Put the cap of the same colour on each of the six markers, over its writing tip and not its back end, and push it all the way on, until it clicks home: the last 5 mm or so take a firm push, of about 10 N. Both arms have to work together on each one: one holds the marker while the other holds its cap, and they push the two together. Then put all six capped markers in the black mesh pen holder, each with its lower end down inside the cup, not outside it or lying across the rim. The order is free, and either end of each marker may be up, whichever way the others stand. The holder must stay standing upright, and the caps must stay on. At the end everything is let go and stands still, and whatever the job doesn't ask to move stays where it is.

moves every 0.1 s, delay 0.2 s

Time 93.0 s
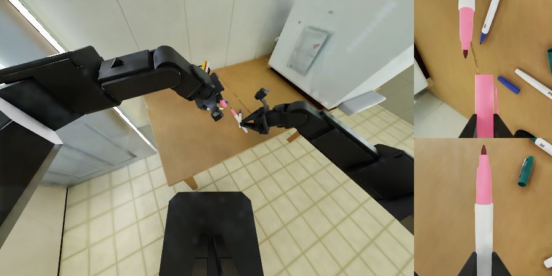C560 R535593320425561525550528582010e627569254 L515578337557571542427567486011e416533302

R497504499 L504493496
R499503499 L504493496
L505493496
L504493496
L503495497
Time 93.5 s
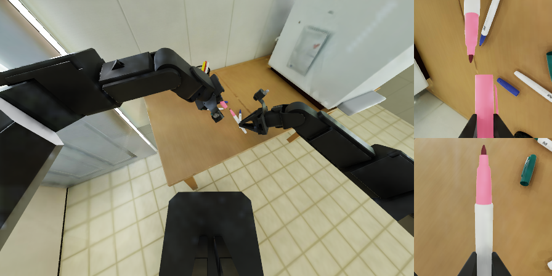C560 R534594320425561524550529582010e626569254 L515578337557570542428567486011e416534302

L502496499
L501497500
L501497501
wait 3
L502499502
L504499504
L503499504
L503499503
L501499504
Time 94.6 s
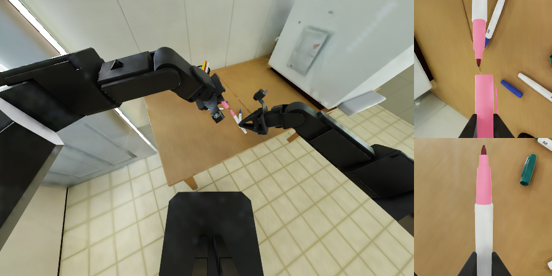C560 R534594320425561524550529582010e626569254 L516577336559570541428568487011e416534302

L501499504
R499499500 L501499504
R498498500 L501499504
R496497501 L500499504
R495497502 L500499503
R494494504 L500499502
R495493506
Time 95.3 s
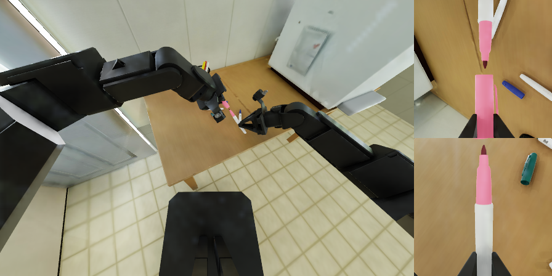C560 R533594320425562523550530581010e626570255 L517577336558570542428568487011e416534302

R496493506
R496493506
R496493507
R496492508
R497492506 L501501498
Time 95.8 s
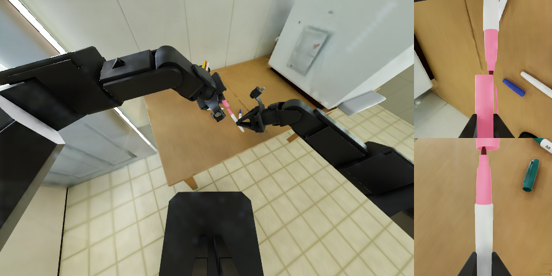C560 R531593322425562523550530581010e624571257 L517577337558570542428568487011e416533303

R497492505 L501501497
R498493504 L501501497
R498493504 L501501497
R498493504 L501501498
R498493504 L501501498
R497494503 L501501498
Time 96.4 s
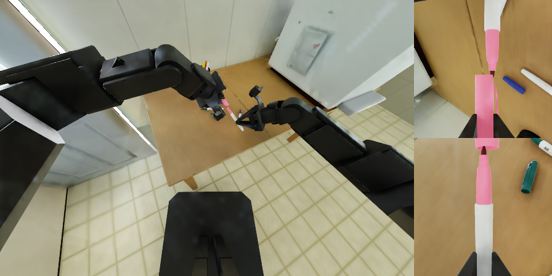C560 R531592322425563523550530581010e624571258 L517576338558569543428568487011e416533303

R497495501 L501501498
R497495501 L501501498
R504500496 L501502498
R511504492502500500491 L501501498
R512507490 L501502497
R511509490 L500503498
R507507492 L497504498
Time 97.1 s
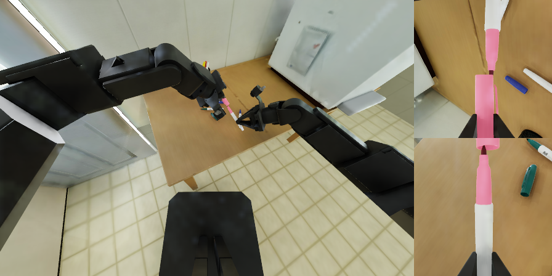C560 R532592322424561524550530582010e624570257 L517576338559569543428569487011e416533303

R507505494 L495505499
R507503496 L495503500
R507503496 L496503501
R504502498500500499491 L495503502
R501500499 L495503502
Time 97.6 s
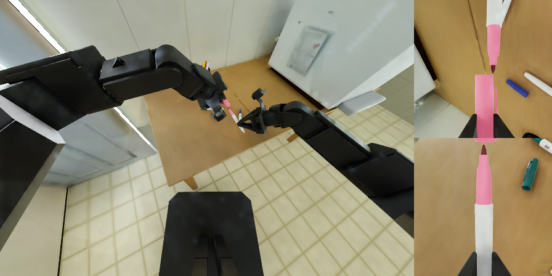C560 R533593321424560524549530582010e625570255 L518576337559569542428569488011e416533303

R499499501 L495503502
R498497502 L495503502
R496496503 L495503502
R495494504 L496503501
R495494505 L498502500
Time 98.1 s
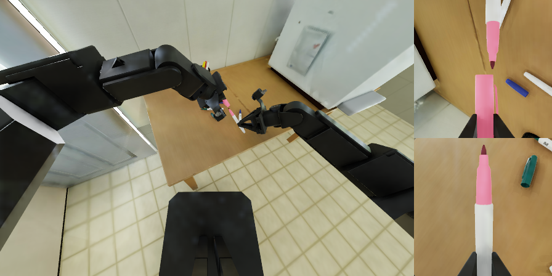C560 R533593321425561524550530581010e625570256 L517576337559569542428569488011e416533303

R495496504
R495496504
R496496504
R498497503
R499499501
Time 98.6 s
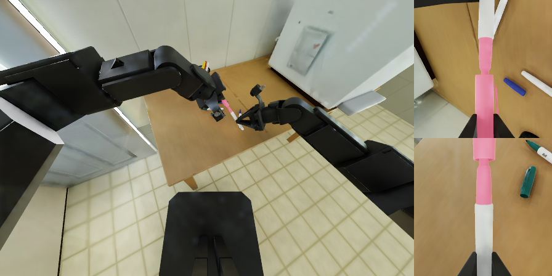C560 R531591323425561524550529582010e624571258 L517576337559569542428569488011e416533302

hold
hold
R497499502 L502502498
R495497504 L503504497
R495496504 L505504496
R495495505 L506504495
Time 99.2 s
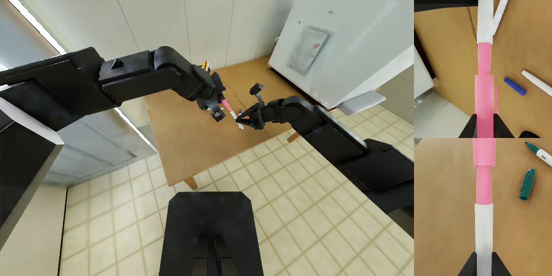C560 R530590323425562524550529582010e623571259 L517577337559569543429569488011e416534302

R495495505 L507505494
R495494505 L507505494
R495493505 L509506493
R494492506 L510506492
R493492506 L510506491
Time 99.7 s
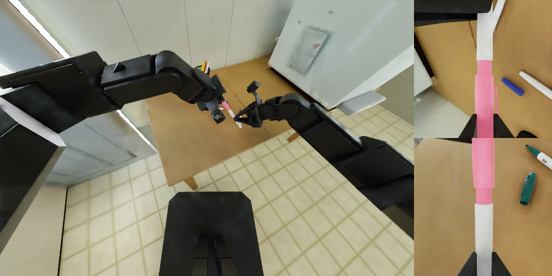C560 R529590325425563523550529582010e622571261 L517578336558568544429569487011e416535302

R492491506 L511506490
R492489507 L514507487498503500490
R492488507 L515507486498504500490
R491487508502500502491 L517509483497504499490
R489485509502500503491 L519510481497504499490
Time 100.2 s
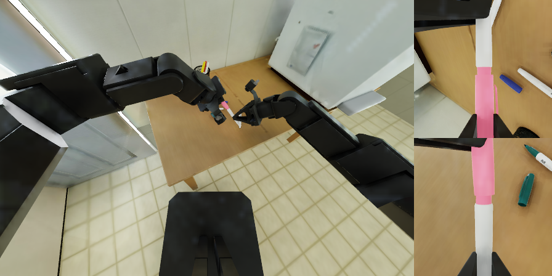C560 R528590326426564522550530581010e620571263 L516579337556568547428568487011e417536302

R489485508503500503491 L520511480497505499490
R489484508503500503491 L521510478496506499490
R488482510503500503491 L522512476496506499490
R488481510504500504491 L524512475495506499490
R500500500500500500491 L500500500500500500490
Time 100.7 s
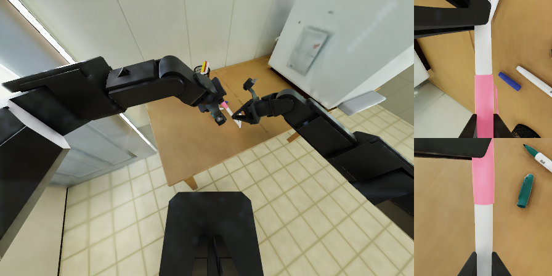C560 R527590327428566521551530580010e619571264 L516580338554568550428568487011e417537302

R500500500 L500500500
hold
L503500498
R500498501 L504500498
R500498501500500500515 L504500498
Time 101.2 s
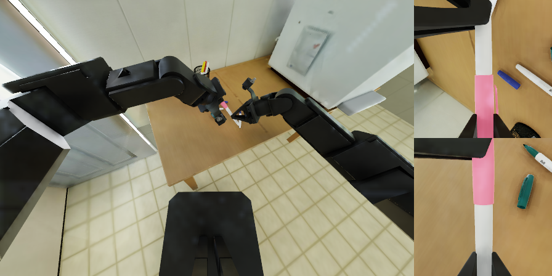C560 R527590327428566521551530580010e619571265 L516580338554568550428568486011e417537302

R500499501500500500515 L502500498
R500499501501500500512
hold
L501499501
hold
hold
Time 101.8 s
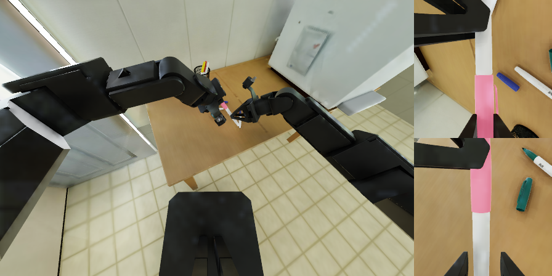C560 R527589328427565522551530580024e619571265 L516580338554568549428568486011e417537302

R503497499
R506493498
R505493499 L497492516504501504490
R505495501 L493486531508503508490
R504497501 L486474556513504513490
R503497501 L479469571515504516490
R503497501 L476468577515503517490
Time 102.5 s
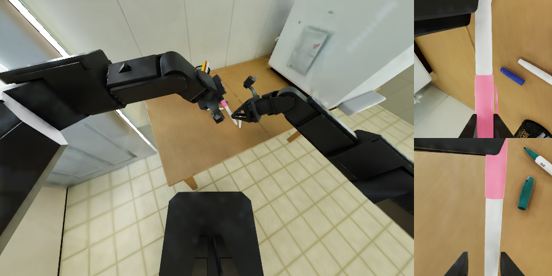C560 R527588327427565521551531580024e619570265 L515577346552569550421561499011e420529304

R502497501 L475470576515503517490
R501498501 L474470576515503517490
L473469577515503517490
L472468579516503517490
L470467578516502517490
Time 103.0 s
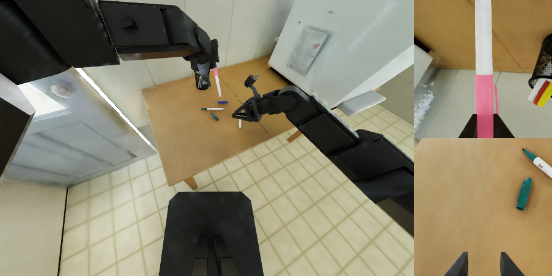C560 R528588327427565522551530580024e620570265 L508563379542568561409533526011e430506309

L469477572515500515490
L470485566514500513490
L474508544509499509490
L477526527505496505490
L484550508500497503490
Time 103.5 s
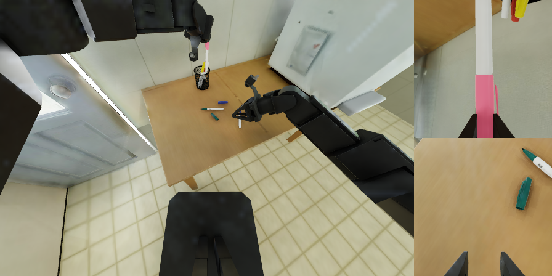C560 R528588327427565522551530580024e620570265 L501554406534561572408505540011e443501311

L490557499499498501490
L495545497
L493534500
L493520503
L493514504
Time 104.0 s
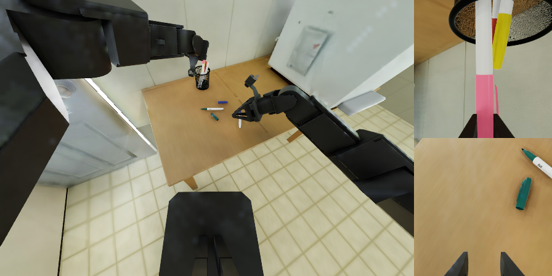C560 R528588327427565522551530580024e620570265 L497575409532560573408502539011e446512313

L495507503500498501515
L494505503500498501515
L495504502500499501512
L494504502
L494504502
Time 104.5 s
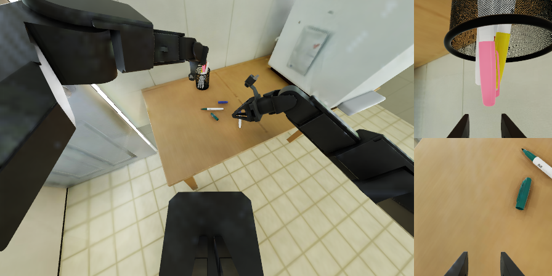C560 R528588327427565522551530580024e620570265 L497577409531560574407502538024e447514313

L495503502
L496503502
L495498496
L494492490
L496482478497500499500
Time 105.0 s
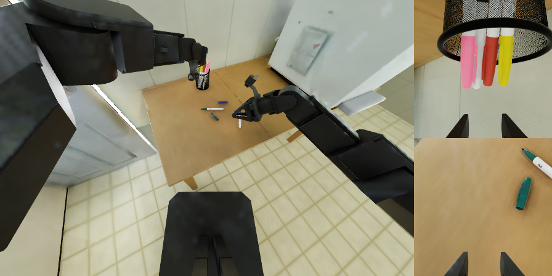C560 R528588327427565522551530580024e620570265 L495578409529560575407500536024e445513313

L491470473495498499500e464475492
R504497501 L493473465488494497510e467475491
R509494502502499499500 L499488457480491494510
R502503517508494495508 L504504449474490494506
R492514532512489492508 L501507448472487494500
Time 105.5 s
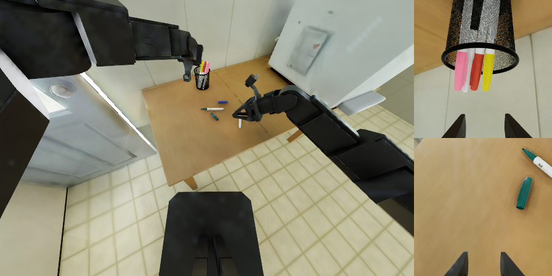C560 R529586328427565522550529581024e618569268 L489577394521575562403508522033e436508311

R478531550511484487505 L497506451472485495500
R467542555509479483500 L495506453471484495500
R466542557503477482500 L495507454472485495500
R472540554499476480500 L495509454472484495500
R485532544498485484500 L494513452471484495500
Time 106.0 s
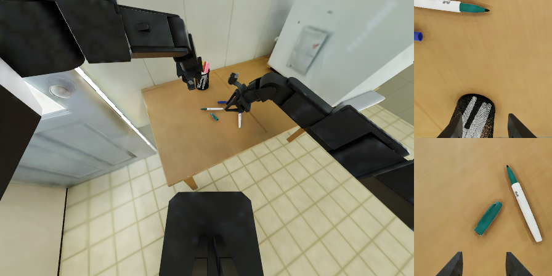C560 R521595345435575515523501597032e607563284 L488585369515597521402518487033e434507310

R491527530496490487500 L492518452470483495500
R498519514496497492500 L490521454470483495500
R500511505497502497500 L489519459472483495500
R501507498 L489512472480486497500
R500507497 L492508483487491498500
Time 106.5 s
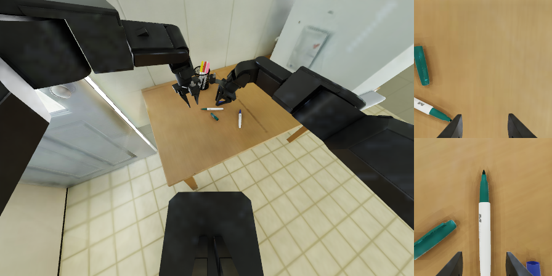C560 R513604361449586501500499600032e584550305 L486594340525591467414505449033e432513310

R500507497 L497500494494495498500
R500507497 L497499501499497499500
R500505498 L498497502
R499504498 L498498501
R499504498 L497498501
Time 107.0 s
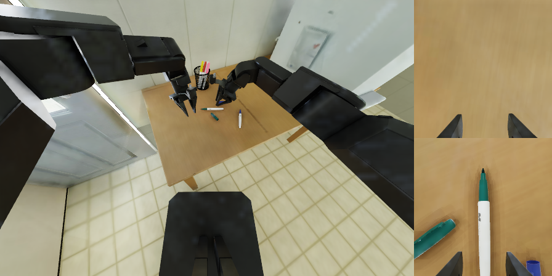C560 R514605361450586501500499600032e584550305 L484597335528587459418500443033e430517310

R499503498 L498498501
R499503498 L498499501
R499502498
hold
hold
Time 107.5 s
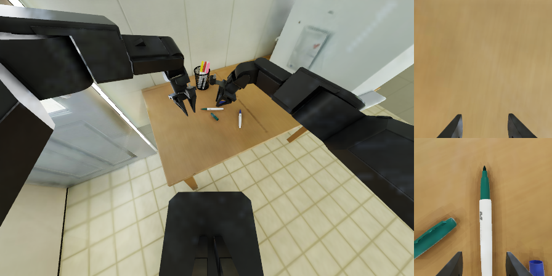C560 R514605360450586500501500600032e583550305 L484596336529587459419500442033e429517309

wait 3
R497510501500498499500
R494520502500496498500
R493521502
R493514502
R497510503
R497508503
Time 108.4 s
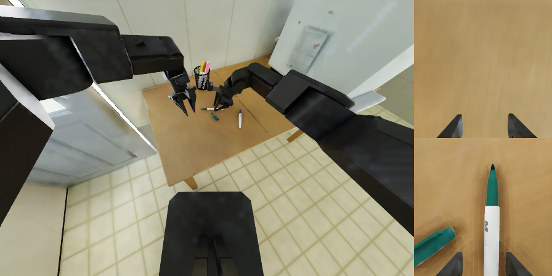C560 R511613360450587498496500600032e578551306 L484596336530586459419500442033e429517309

R495506503500501500500
R495505504
R498504503
R499503503
R500503502
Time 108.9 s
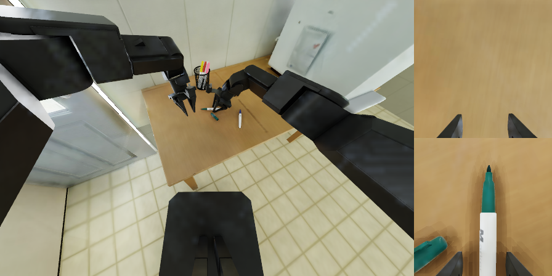C560 R510615361449586498497500600032e576551306 L484596336529586459419500442033e429517309

R500503502
R500503502
R500503502501500499474
R500503502501500499474
R501503501500500498488
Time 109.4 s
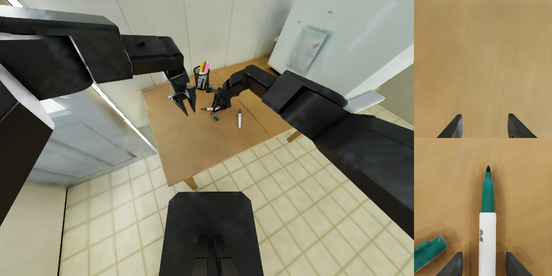C560 R510615361448586499497500600018e576551307 L484596336530586459419500442033e429517309

R501503503
R501503502
R501503503
R501503502
R501503503
R501503503
R501503503
R501503503
R501503503
R501503502
R501503503
R504495502
R508487502
R514477494499504506491
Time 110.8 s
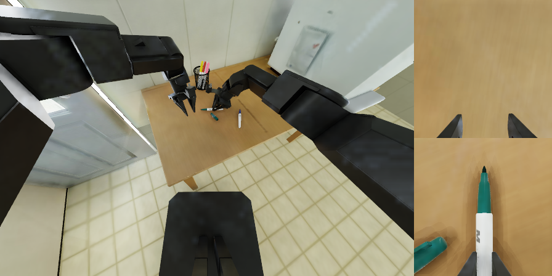C560 R510615360450587498496500600010e579552305 L484596336530586459419500441033e429517309

R519470487497507514491
R527478470494510521491 L515506509
R525482459490514527491 L531513518e544501512
R529484448489516527491 L551521528e574507515
R529481444490517527491 L559523533
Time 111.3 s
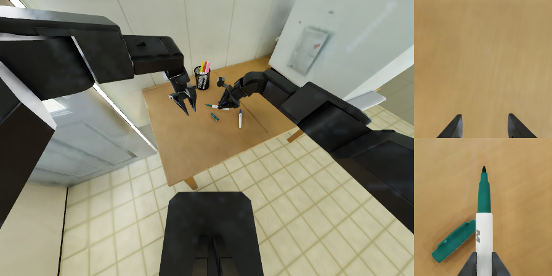C560 R517606353431572498510512599010e594559295 L486597338532586459420501440033e433518310

R529475440491516524491 L545519531
R529474440490516522491 L525516524502496503500
R519473453494511516491e532506440 L504508517502496502500
R511477467496507509491e520502459 L495504512502497503500
R498476488500503507491 L496500505
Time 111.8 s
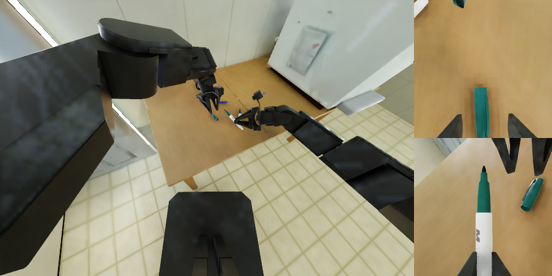C560 R533599326408537514531544584010e621572261 L510605348532585457419501442033e466523314

R496482498502500502491 L498501503
R499490505
R500491503
R500492503
R500492503
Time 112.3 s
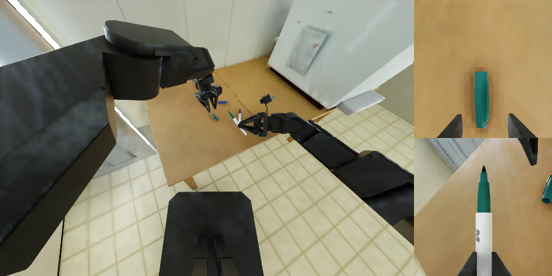C560 R533595320407532517532549581010e625573252 L508606350531586459420500440033e468524313

R500492503
R500492503
R501493503
R501495503
R501498501
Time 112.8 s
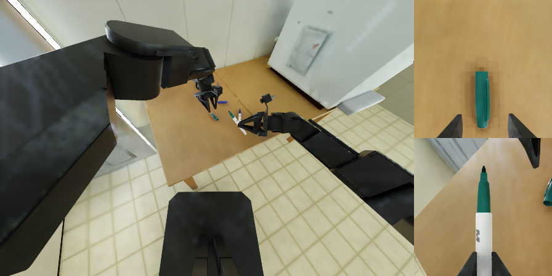C560 R533594320407532517531549582010e625573252 L508606350531586459420500440033e468524313

hold
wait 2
L503508499
L505516497501501500500
L507521493499501499500
L506520491
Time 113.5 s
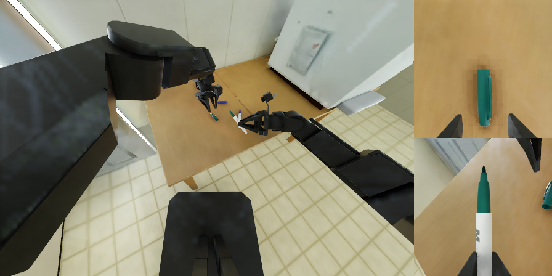C560 R533593321407531517531548582010e625572253 L509608351530587460419501441033e469525313

L503515495
L500512497
L499510498
L499511497
L499508497
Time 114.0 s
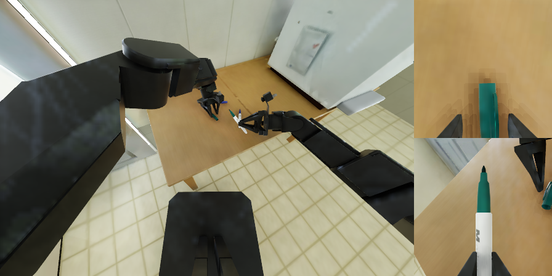C560 R533593321407531517531548582010e625572253 L511614348531586459419501441033e472530312

L499505498
L499503498
L499503498
L500503498
L500503498500500501473
L500503498500500501473
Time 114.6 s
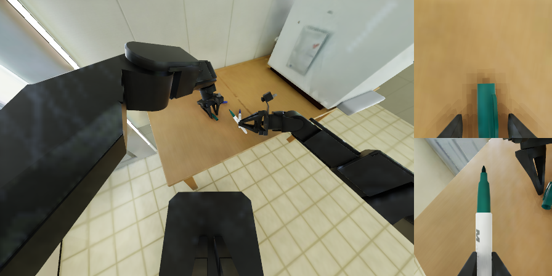C560 R533593321407531517531548582010e625572253 L511615348531586459419501441033e472531312

L502503498501501499486
L501503498
L500503498
L501503498
L502503498
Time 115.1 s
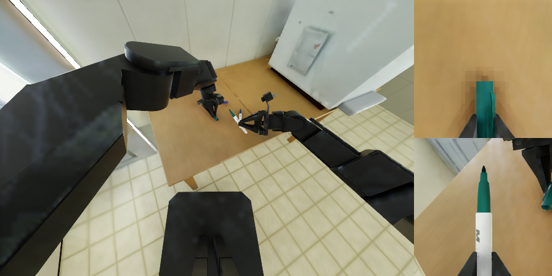C560 R533593321407531517531548582010e625572252 L511615348530586460420500440012e470530312

L502503498
L500503498
L500503498
L501503498
L501503498
L500503498
L500503498
R501502499 L499494501
R503504497 L497486503
R502503499 L498471502507501497490
R500501502 L497459503515502495490
R499501501 L500446494523505489490
L509445484530507486490
L517443472534510484490
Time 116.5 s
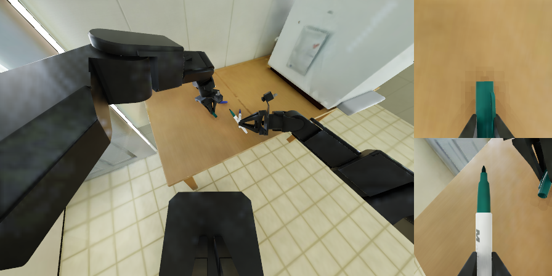C560 R533593321407531518532548582010e625572253 L507606351532593480420514441011e452527312

L518443467536510483490
L516448463536510484490
L514449463535510485490
L515463465526510489490
L513478469518507493490e486518489
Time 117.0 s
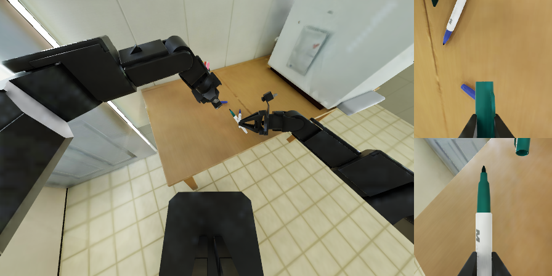C560 R533593321407531518532548582010e625572253 L513582344551579534424560474011e422531306

L510491478509504496490e495516494
L507499483501503497490
L501498494
L500497496
L500497496
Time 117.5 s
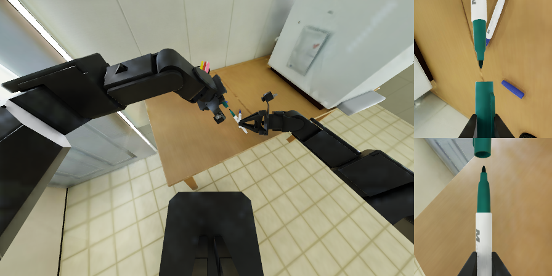C560 R533593321407531518532548582010e625572253 L517578336557570542427567488011e417537302

L500497496
L500497496
L499498498
hold
hold
hold
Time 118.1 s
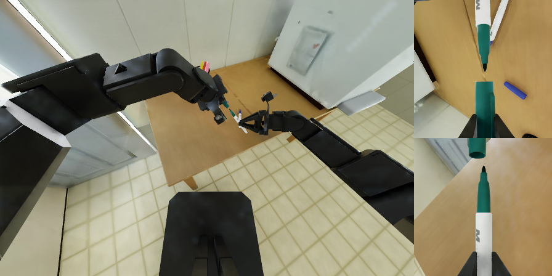C560 R533593321407531518532548582010e625572252 L517577335558569542427568489011e417537302

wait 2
R499499498
R498498496
R498499496
R499500498
R501502499
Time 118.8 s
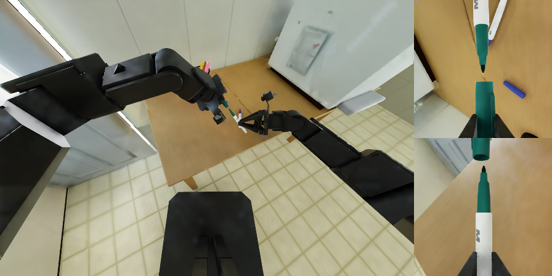C560 R532591320407531518531547582010e625572253 L517577335558569542427568489011e416537302

R501502499
R501502499 L502501498
R501502499 L504502496499501500490
R501502499 L506503494
R501502499 L506504494
R501502499 L507505493
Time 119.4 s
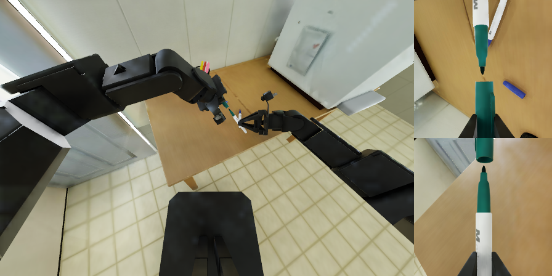C560 R532591320407531518531548582010e625572252 L517577335558569542428568489011e416538302

L508505492
L510504492
L511504492
L511505492
L511507493500500500490
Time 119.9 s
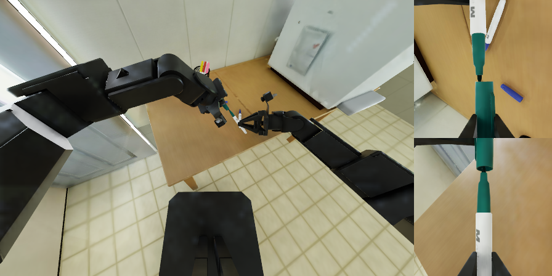C560 R532592320407531518531548582010e625572252 L518579334558569543428568488011e417539302

L509505494
L508503494
L505501497
L505500497
L505501497
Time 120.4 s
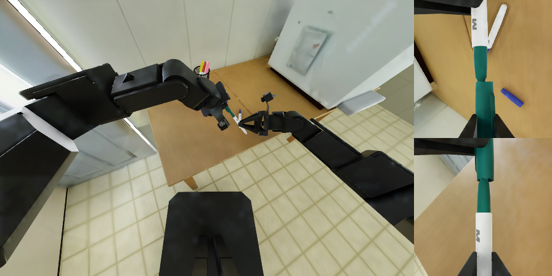C560 R533592320407532518532548582010e625572252 L520581333558569544428568488011e419541302

L505501497
L505500498
L504500498
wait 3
R498498502 L502502499
R496497504 L503503498
R495497503 L504504497
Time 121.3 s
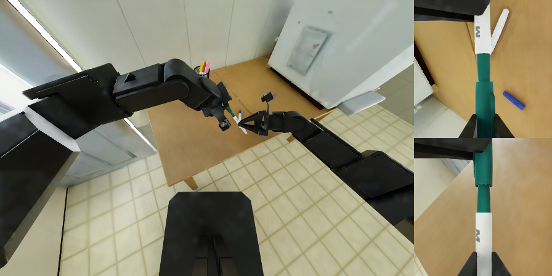C560 R533592320407532518532548582010e625572252 L521581332558569543428568488011e420542302

R494495504 L505504496
R492494505 L505505495
R492494505 L505505494
R492493505 L506505494
R491493505 L507506492
